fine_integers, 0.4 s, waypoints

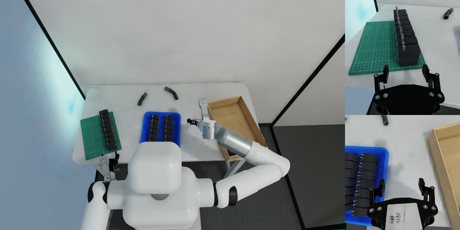R 441 -175 198, 66 12 -75, 7 -99 -10, 70. L 281 328 62, 93 24 -29, 25 -97 -1, 70. Camera -164 -40 1218, 53 0 -85, 0 -100 0
44055,-17462,19821,-28285,-531,-10652,6980,28076,32794,6163,-23826,-2918,-17703,6980

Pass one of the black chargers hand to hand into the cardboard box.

44436,-15800,19676,-27342,-205,-10700,6980,32419,32593,3271,-23627,-4072,-17001,6980
